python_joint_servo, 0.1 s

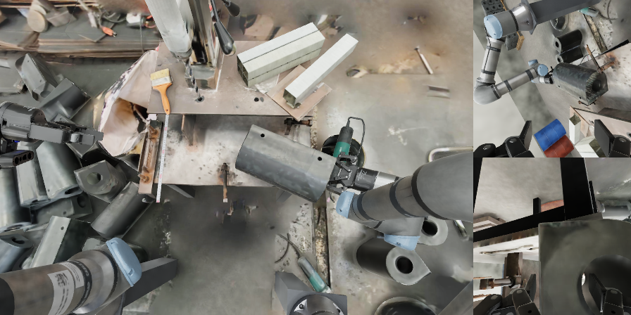R joints -108 -141 -129 6 155 100, 457 -343 70, 32 85 -42, -92 38 5, 66. L joints -47 -89 -111 -127 49 273, 390 252 396, 0 -91 -41, 44 37 -82, 78. Camera 213 -112 893, 30 8 -95, 10 -99 -5
right.servo_j([-1.879, -2.460, -2.245, 0.108, 2.706, 1.746])
right.gripper.move(0.066)
left.servo_j([-0.814, -1.549, -1.940, -2.222, 0.850, 4.757])
left.gripper.move(0.078)

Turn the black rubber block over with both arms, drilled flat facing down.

right.servo_j([-1.884, -2.455, -2.248, 0.099, 2.706, 1.739])
right.gripper.move(0.067)
left.gripper.move(0.077)
